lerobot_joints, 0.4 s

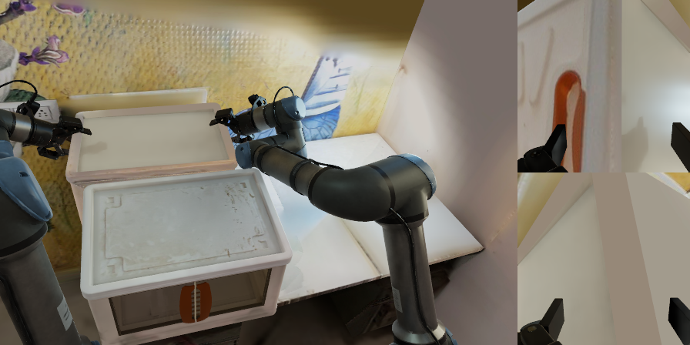R joints -68 -128 -75 -20 120 47, 792 -65 277, 39 70 -60, -3 -64 -77, 88. L joints -64 -111 -92 -56 38 -1, 725 357 276, 44 -66 -61, 15 -61 78, 88. Camera -257 15 1043, 73 -17 -66, -12 -99 11
{"right_j1.pos": -67.9, "right_j2.pos": -127.5, "right_j3.pos": -75.3, "right_j4.pos": -20.5, "right_j5.pos": 120.1, "right_j6.pos": 47.2, "right_grip.pos": 100, "left_j1.pos": -63.9, "left_j2.pos": -111.1, "left_j3.pos": -92.0, "left_j4.pos": -56.4, "left_j5.pos": 38.3, "left_j6.pos": -1.4, "left_grip.pos": 100}

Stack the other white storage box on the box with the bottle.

{"right_j1.pos": -67.7, "right_j2.pos": -126.8, "right_j3.pos": -74.4, "right_j4.pos": -22.1, "right_j5.pos": 120.3, "right_j6.pos": 47.3, "right_grip.pos": 100, "left_j1.pos": -64.2, "left_j2.pos": -110.3, "left_j3.pos": -90.9, "left_j4.pos": -58.3, "left_j5.pos": 38.1, "left_j6.pos": -1.5, "left_grip.pos": 100}
